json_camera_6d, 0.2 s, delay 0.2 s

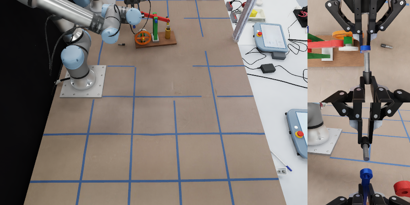R -129 -539 1264, -12 -40 91, 99 -12 7, 11. L -139 -628 1249, 4 70 71, -99 12 -7, 13. Camera 1018, 0 -51 -86
{"right": {"position": [-0.129, -0.539, 1.264], "rotation": [-0.084, -0.909, -0.408, 0.989, -0.124, 0.074], "gripper": 0.011}, "left": {"position": [-0.139, -0.628, 1.249], "rotation": [0.137, 0.705, -0.696, -0.990, 0.123, -0.071], "gripper": 0.013}}

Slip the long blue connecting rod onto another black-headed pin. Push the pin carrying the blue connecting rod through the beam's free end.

{"right": {"position": [-0.129, -0.539, 1.264], "rotation": [-0.083, -0.909, -0.407, 0.990, -0.124, 0.074], "gripper": 0.000}, "left": {"position": [-0.139, -0.613, 1.272], "rotation": [0.129, 0.567, -0.814, -0.990, 0.123, -0.071], "gripper": 0.000}}
